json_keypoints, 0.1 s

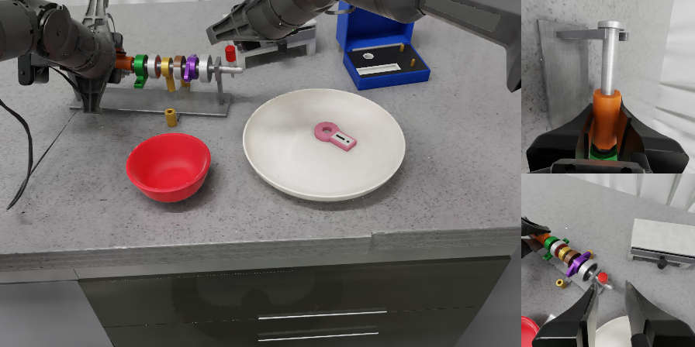R 448 -35 150, 66 38 -65, 49 -87 -1, 29. L 504 167 71, 71 -12 -70, 69 -11 72, 24. Camera -133 -34 480, 69 -1 -72, -4 -100 -2
{"right": {"points": [368.9, -80.0, 227.9, 435.7, -13.5, 149.8, 459.7, -55.7, 149.5]}, "left": {"points": [419.6, 181.3, 154.7, 519.5, 164.9, 86.5, 489.2, 169.5, 55.2]}}

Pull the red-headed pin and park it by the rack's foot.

{"right": {"points": [373.7, -66.3, 215.4, 438.9, -0.3, 135.8, 463.3, -41.2, 136.0]}, "left": {"points": [419.9, 181.1, 154.6, 511.5, 166.0, 78.0, 497.7, 168.1, 63.7]}}
